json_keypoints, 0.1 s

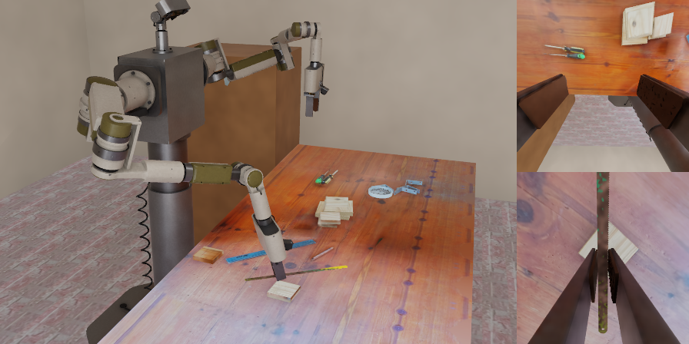R 523 -346 58, 20 14 -97, 57 -82 0, 11. L 408 385 341, -3 1 -100, 3 -100 -1, 84. Camera 948 -1675 867, -32 88 -34, 94 34 0
{"right": {"points": [498.4, -363.0, 174.5, 514.1, -333.6, 58.2, 531.8, -359.2, 58.2]}, "left": {"points": [411.9, 383.9, 461.0, 410.2, 332.6, 340.8, 406.7, 436.5, 341.4]}}

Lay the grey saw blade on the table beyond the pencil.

{"right": {"points": [541.6, -307.9, 168.4, 560.5, -283.0, 52.1, 571.8, -299.5, 52.1]}}
